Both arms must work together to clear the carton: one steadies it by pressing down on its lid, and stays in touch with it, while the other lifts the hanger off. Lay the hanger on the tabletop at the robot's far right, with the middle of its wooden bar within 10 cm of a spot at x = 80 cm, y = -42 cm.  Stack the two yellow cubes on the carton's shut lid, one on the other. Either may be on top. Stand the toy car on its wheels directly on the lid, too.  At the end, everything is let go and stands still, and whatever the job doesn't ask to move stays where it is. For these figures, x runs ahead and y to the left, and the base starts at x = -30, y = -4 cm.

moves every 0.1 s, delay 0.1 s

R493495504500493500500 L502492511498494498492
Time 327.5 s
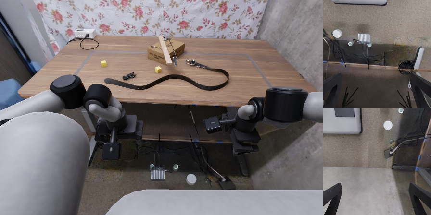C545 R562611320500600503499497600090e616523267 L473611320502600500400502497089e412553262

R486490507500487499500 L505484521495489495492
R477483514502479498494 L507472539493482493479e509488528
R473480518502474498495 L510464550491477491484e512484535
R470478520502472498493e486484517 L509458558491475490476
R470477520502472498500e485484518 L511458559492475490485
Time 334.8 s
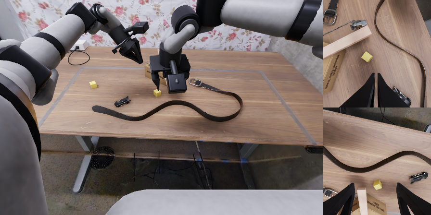C545 R506583348498599510401500484056e581524300 L482583386558581488469508405004e442542301

B519500500
B519499500
B519499500
B520499500
B520499500
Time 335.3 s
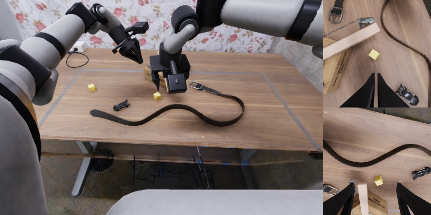C545 R502576348498599510401500484056e578516300 L478576385558581488470508405004e439534300

B520499500
B519499500
B519499500
B519499500
B519499500
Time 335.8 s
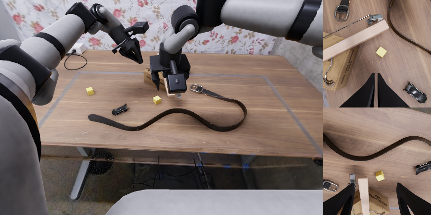C546 R505583345498599510401500485056e580523296 L481582383558581488469508405004e441541298

B519500500
B519500500
B519499500
B520499500
B520499500
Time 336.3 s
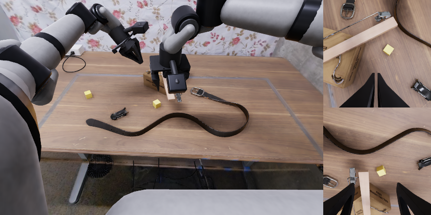C545 R508575350498599510401500483056e584515302 L485575387558581488470508405004e445533302

B520499500
B520499500
B519499500
B519499500
B519499500
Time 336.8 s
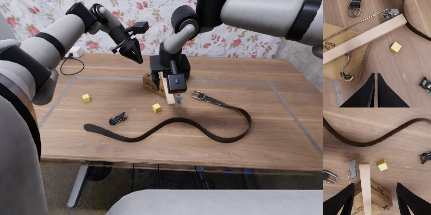C545 R507577355498599510401500484056e583517307 L484576393558581488469508405004e444535308

B519500500
B519500500
B519499500
B519499500
B519499500
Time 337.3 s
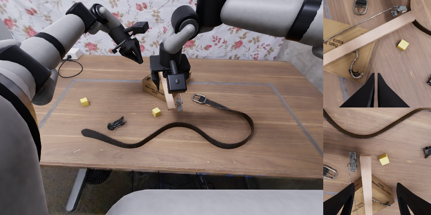C545 R508578347498599510401500483056e584518300 L484578385558581489470508405004e445536299

B520499500
B520499500
B520499500
B519499500
B519499500
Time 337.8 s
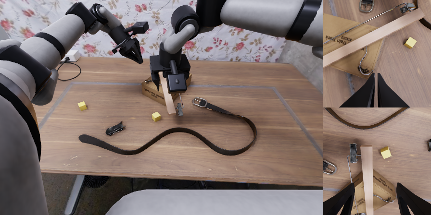C545 R507581351498599510401500484056e583522303 L484581389558581488469508405004e444539304

B519499500
B519499500
B519500500
B519500500
B519500500
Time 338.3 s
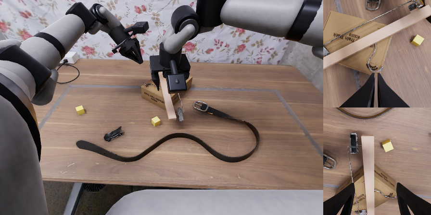C545 R508580347498599510401500484056e583521298 L484580385558581488469508405004e444539300

B520499500
B520499500
B520499500
B520499500
B519499500
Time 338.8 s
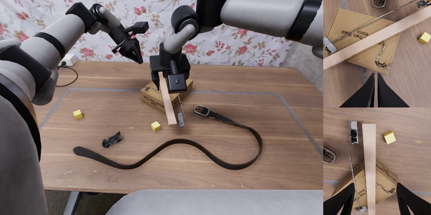C545 R506580350498599510401500483056e582521302 L482580388558581488470508405004e443539302

B519499500
B519499500
B519499500
B519499500
B519499500
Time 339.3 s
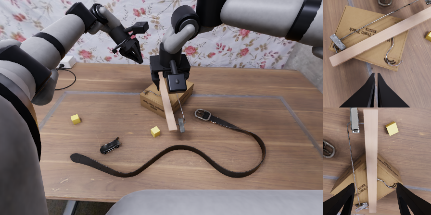C545 R505576355498599510401500484056e580517307 L481576393558581488469508405004e441534308

B519499500
B520499500
B515500500
B510500500
hold
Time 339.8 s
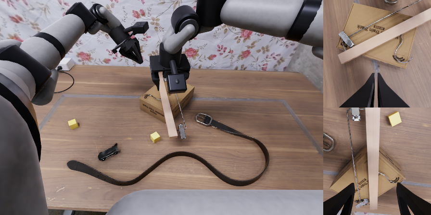C546 R505579347498599510401500483056e581520299 L481579385558581488470508405004e442538299

hold
hold
hold
R500505502 L504511497
R500510504 L508521493501499500500
R500519508 L514536487
